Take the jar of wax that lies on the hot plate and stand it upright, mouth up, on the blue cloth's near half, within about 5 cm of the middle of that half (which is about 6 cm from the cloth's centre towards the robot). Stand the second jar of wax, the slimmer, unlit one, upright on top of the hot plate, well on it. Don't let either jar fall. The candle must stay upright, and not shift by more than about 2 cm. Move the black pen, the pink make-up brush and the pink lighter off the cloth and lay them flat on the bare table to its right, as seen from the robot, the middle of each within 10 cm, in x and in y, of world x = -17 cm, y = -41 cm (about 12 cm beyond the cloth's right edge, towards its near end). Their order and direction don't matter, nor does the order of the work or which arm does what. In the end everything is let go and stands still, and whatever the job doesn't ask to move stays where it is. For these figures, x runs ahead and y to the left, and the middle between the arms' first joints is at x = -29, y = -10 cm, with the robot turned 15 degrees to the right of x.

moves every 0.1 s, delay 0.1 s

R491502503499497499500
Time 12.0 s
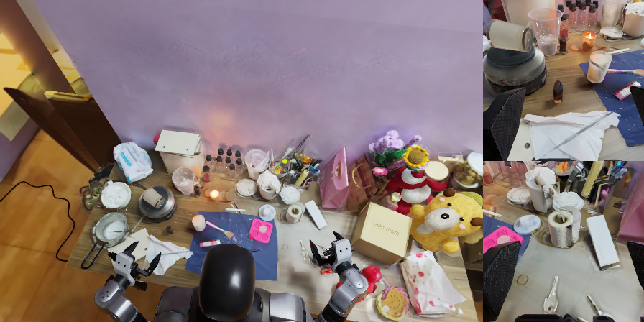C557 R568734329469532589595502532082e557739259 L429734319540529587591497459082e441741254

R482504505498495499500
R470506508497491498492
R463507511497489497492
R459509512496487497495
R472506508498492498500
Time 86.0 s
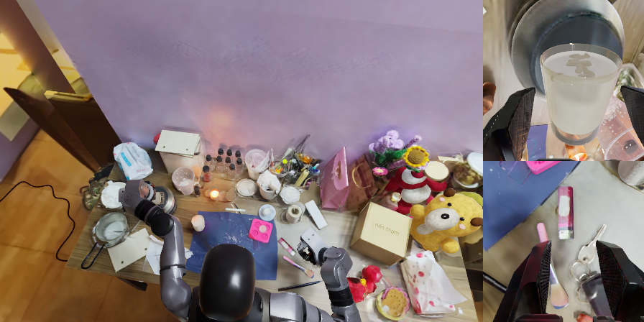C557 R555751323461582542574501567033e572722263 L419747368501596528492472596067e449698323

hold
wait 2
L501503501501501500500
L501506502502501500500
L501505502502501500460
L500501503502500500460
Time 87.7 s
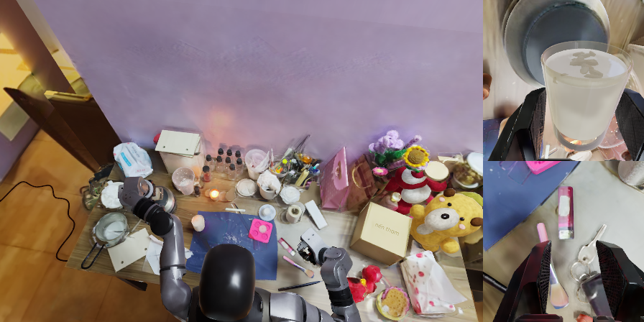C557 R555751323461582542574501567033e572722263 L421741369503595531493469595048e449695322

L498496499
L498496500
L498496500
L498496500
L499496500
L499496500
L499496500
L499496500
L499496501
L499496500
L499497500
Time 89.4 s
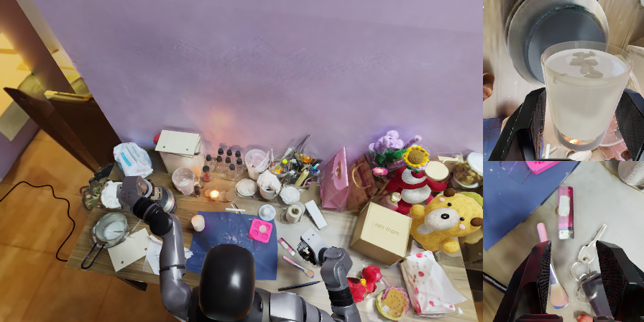C557 R555751323461582542574501567033e572722263 L420740369502595530493470595048e449694322

L499498500
L499498500
L499498501
L499498501
L500498501
L500498500
hold
L499498503502501502490
L499499506504503504490
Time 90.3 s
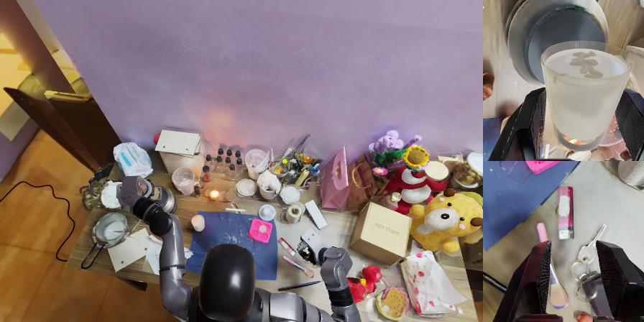C557 R555751323461582542574501567033e572722263 L420740369502595530493470595048e449694322

L497499512510506508490
L496500517514508511490
L495500512510506509490
L495498512512506509490
L495497515514507511490
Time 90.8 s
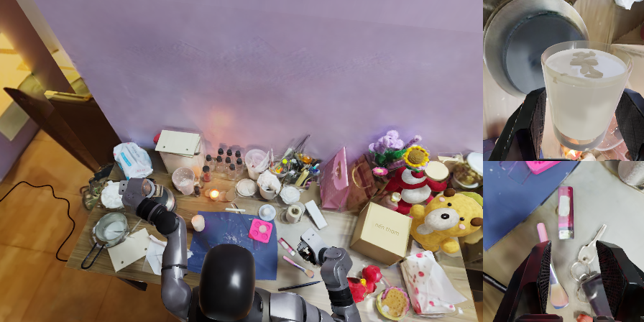C557 R555751323461582542574501567033e572722263 L420740373496591542506458591048e452698323

L497498517517510513490
L496494519518510513490
L496492517519510513490
L497490517520510513490
L498490514520511513490
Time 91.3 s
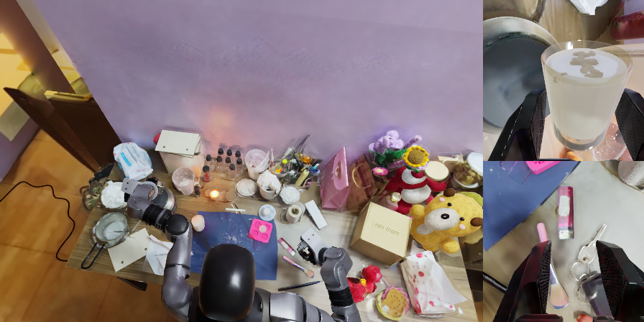C557 R555751323461582542574501567033e572722263 L420742379489579561527443578048e455707323

L498488513520511513490
L501487511520512513490
L503485510520513513490
L504483507520513513490
L506483504520514512490
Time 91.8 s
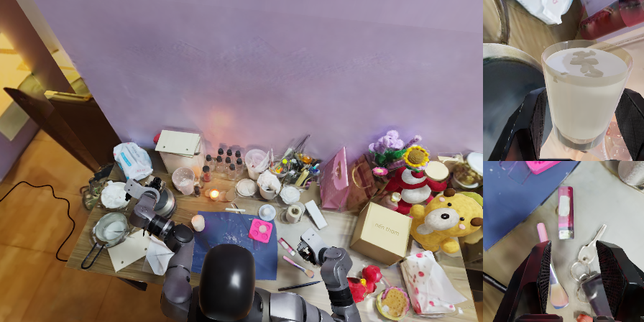C557 R555751323461582542574501567033e572722263 L420742382490560579549434557048e454720320

L508482501520515512490
L510483499519515512490
L512482496518515511490
L511482494517514511490
L509483495514511508490
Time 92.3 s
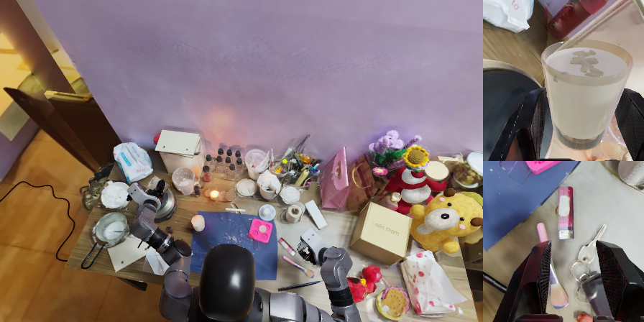C557 R555751323461582542574501567033e572722263 L425741381502542591568433529048e451732312

L508483495513510507490
L508484493512510507490
L509487490512510508490
L505486492510507506490
L506486493509507505490
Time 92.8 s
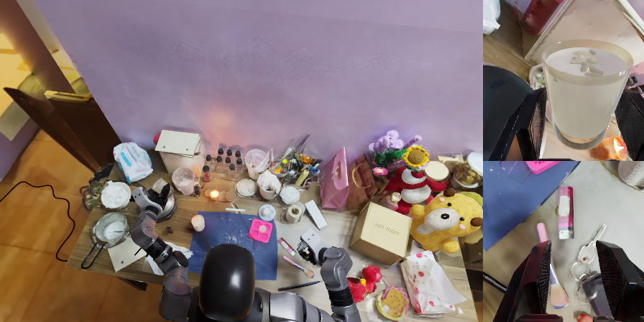C557 R555751323461582542574501567033e572722263 L430740378514531594577437509048e449738305

L508488491509508505490
L508490488509508506490
L509489488509508506490
L510488489509508506490
L511489489508509505490
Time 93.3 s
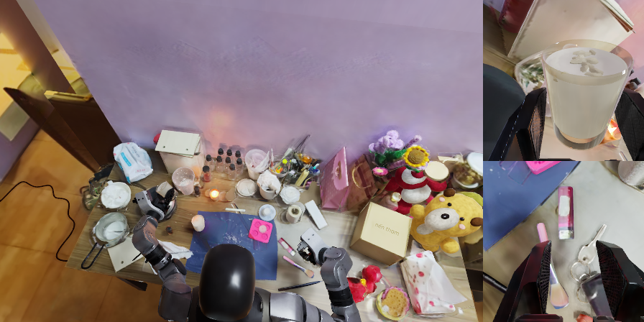C557 R555751323461582542574501567033e572722263 L435740374524525594581441495048e447741300

L510490488508508505490
L510491488508508505490
L507491489507507505490
L509491489507507504490
L509491488507507504490
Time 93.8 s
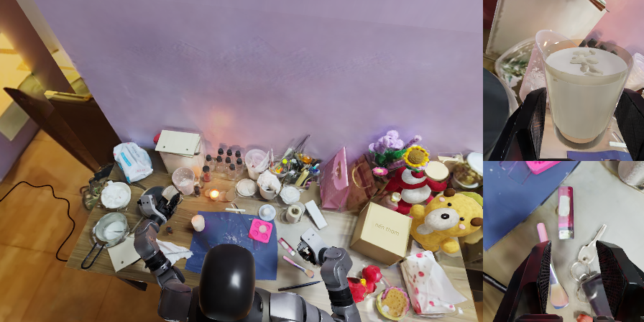C557 R555751323461582542574501567033e572722263 L441740370534522591582446482048e446743296

L509492487507507505490
L511493487506508505490
L510492487507508505490
L505491491506505503490
L504492491506504503490
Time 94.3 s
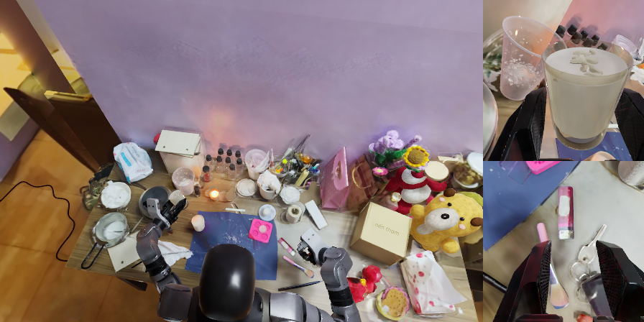C557 R555751323461582542574501567033e572722263 L448740366545520587581451469048e445745291

L506493489506505504490
L509494487506506505490
L510494486506507504490
L510493487506507504490
L507494489505506503490
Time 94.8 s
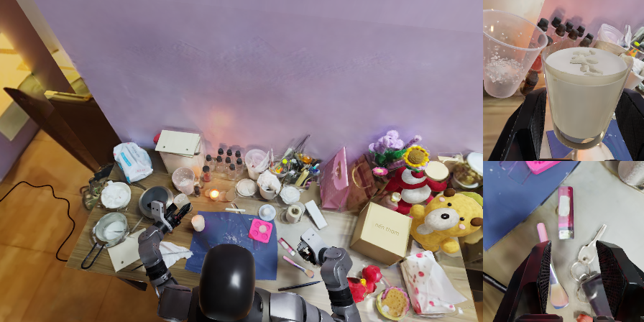C557 R555751323461582542574501567033e572722263 L452740362552518583580456460048e445746287

L507494489505506503490
L507495488505506504490
L508495486506506504490
L509494486506506504490
L509494486506507504490
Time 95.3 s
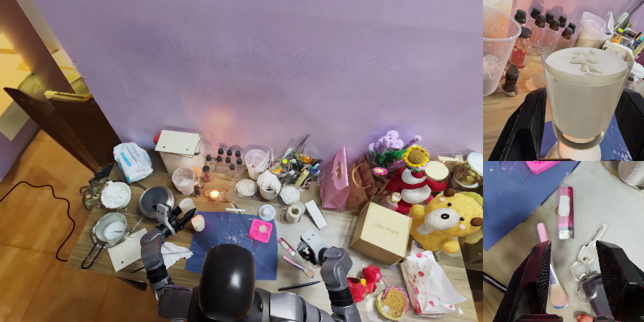C557 R555751323461582542574501567033e572722263 L458741358560518578577460450048e444746284

L508494488505506503490
L508496488505506503490
L508496487506506504490
L509497486506507504490
L509497486506506504490
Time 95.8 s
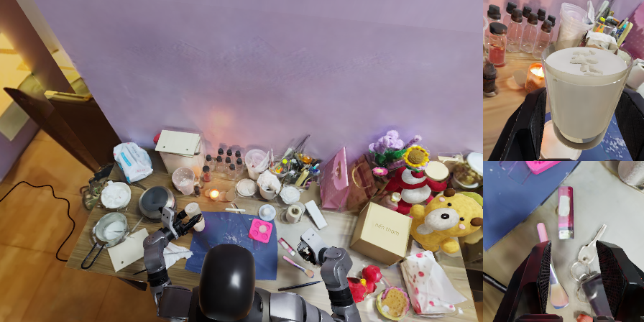C557 R555751323461582542574501567033e572722263 L463741354567517573573464442048e444747281

L509497487505506504490
L507497488505506504490
L507497488505506503490
L507499487505506504490
L508499486505506504490
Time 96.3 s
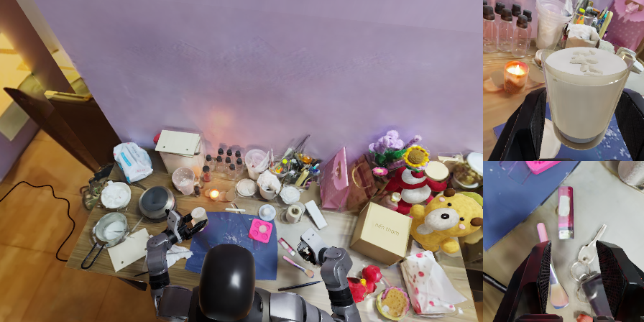C557 R555751323461582542574501567033e572722263 L469742349574516566567469432048e444747278

L509499486505506504490
L508499486505506503490
L508499487505506503490
L508499487505506503490
L509499487505506503490
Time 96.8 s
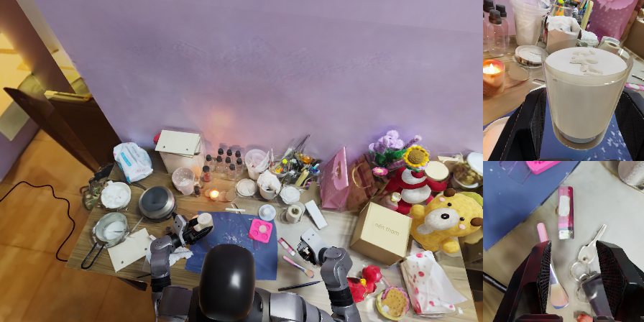C557 R555751323461582542574501567033e572722263 L475743344580516557559474424048e444747275

L509500486505505503490
L508500486505505503490
L508500486505506503490
L509500487506506503490
L505500490505504502490
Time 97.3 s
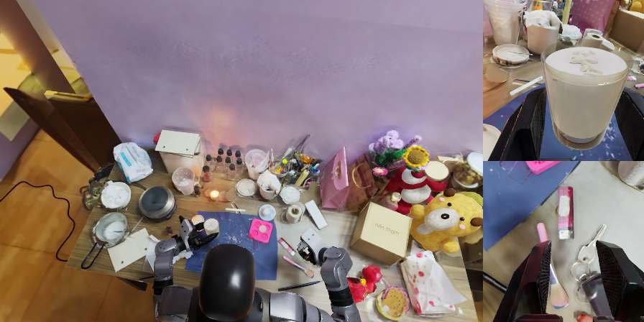C557 R555751323461582542574501567033e572722263 L480744339585516550552479417048e445747273

L504500490504504502490
L505501489504505502490
L507503487504505502490
L508504487504505502490
L508503487504505502490
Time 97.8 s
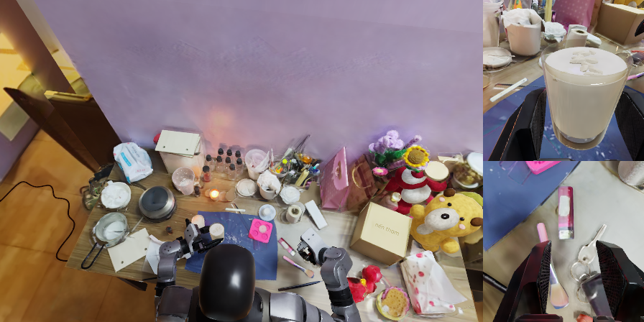C557 R555751323461582542574501567033e572722263 L485746335589515543545483412048e446747271

L508503487505506502490
L505503489504504502490
L505504489504504501490
L506504488504504501490
L507505487504505501490
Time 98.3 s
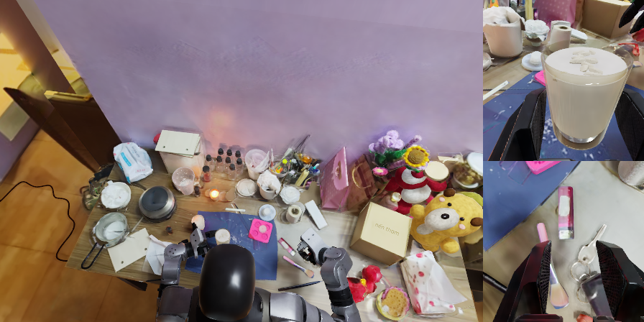C557 R555751323461582542574501567033e572722263 L490748331592515535537488408048e446748269

L507505487504505501490
L507506488504505501490
L508506488504504501490
L508506488504504501490
L503503491503503500490
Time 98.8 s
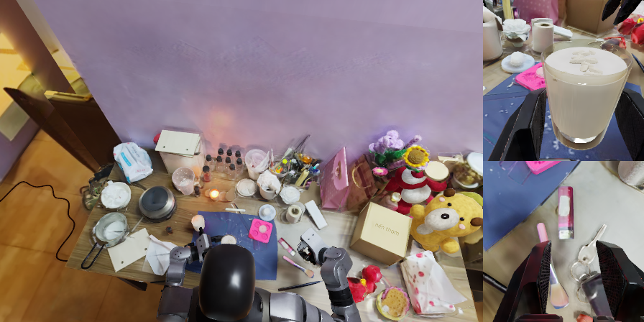C557 R555751323461582542574501567033e572722263 L495751326595514528529492405048e448748267

L502505492503502500490
L503507491503502500490
L504508490504502500490
L504508491504503500490e498498495
L503507492503502500490e497498496
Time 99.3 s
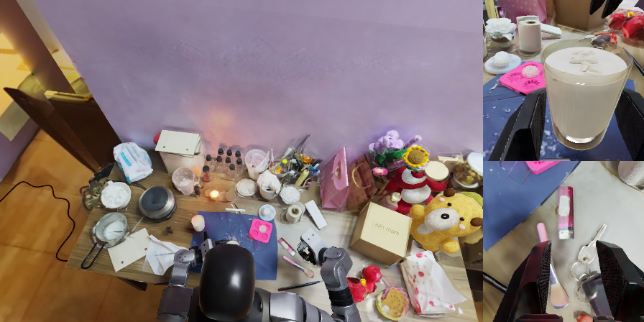C557 R555751323461582542574501567033e572722263 L499754322597512523524495403048e449748266

L502506493503501500490
L501503497503499499490
L498504498
L497506500
L496505500
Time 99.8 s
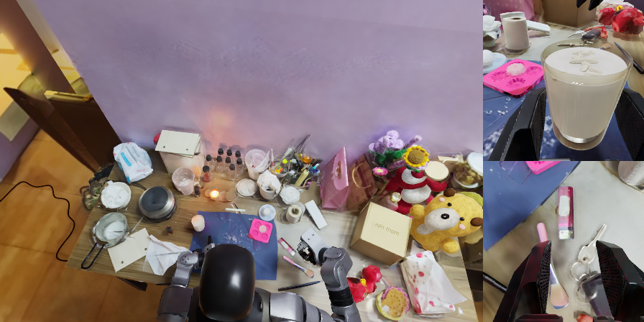C557 R555751323461582542574501567033e572722263 L501758320598512518519498402048e449748266

L496505501
L495504501
L495504501
L496504501
L496503501
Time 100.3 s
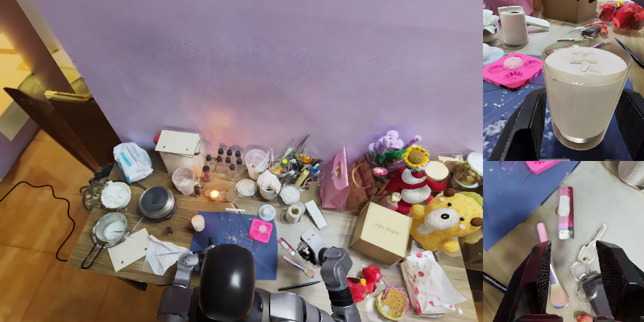C557 R555751323461582542574501567033e572722263 L501760319598512518519497402048e449748266

L496503501
L496503502502498500490
L496501502
L496501502
L496502501
